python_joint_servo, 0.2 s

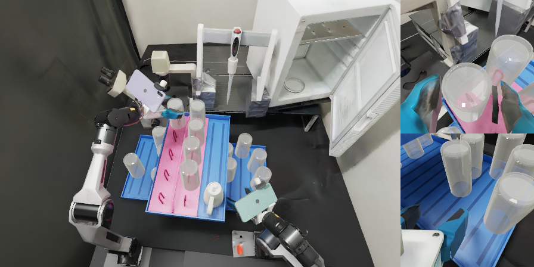R joints 42 8 -13 -10 48 153, 174 -175 74, 71 34 -62, 43 -90 0, 80. L joints -4 92 -104 -29 59 175, 475 67 305, 57 -59 -57, -74 -67 -4, 53. Camera -124 -20 993, 56 -1 -83, -4 -100 -1
right.servo_j([0.738, 0.136, -0.227, -0.178, 0.841, 2.662])
right.gripper.move(0.080)
left.servo_j([-0.075, 1.611, -1.811, -0.514, 1.035, 3.061])
left.gripper.move(0.053)

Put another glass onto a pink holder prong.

left.servo_j([-0.079, 1.605, -1.794, -0.506, 1.042, 3.063])
left.gripper.move(0.073)
